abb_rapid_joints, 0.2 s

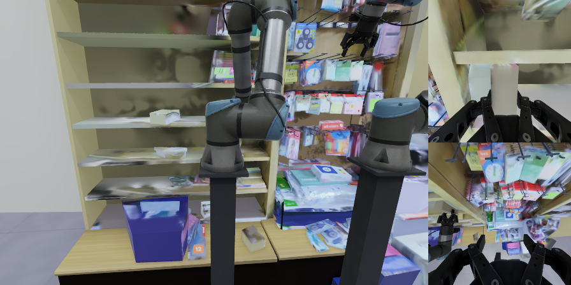R joints -73 -54 -112 -77 84 14, 371 -352 1025, 48 1 -88, 0 -100 0, 88. L joints -109 -115 -131 -104 -110 4, 556 51 751, 99 3 15, -3 100 1, 54. Camera -716 333 887, 97 -2 -25, -2 -100 0
T_ROB_R: MoveAbsJ [-73.4,-53.8,-112.2,-77.3,83.8,14.3], vmax, fine, tool0;
T_ROB_R: g_MoveTo 87.6;
T_ROB_L: MoveAbsJ [-109.4,-114.7,-131.0,-103.8,-110.2,4.4], vmax, fine, tool0;
T_ROB_L: g_MoveTo 54.5;

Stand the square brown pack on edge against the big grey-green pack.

T_ROB_L: MoveAbsJ [-109.5,-114.9,-131.0,-103.8,-110.3,4.5], vmax, fine, tool0;
T_ROB_L: g_MoveTo 22.1;
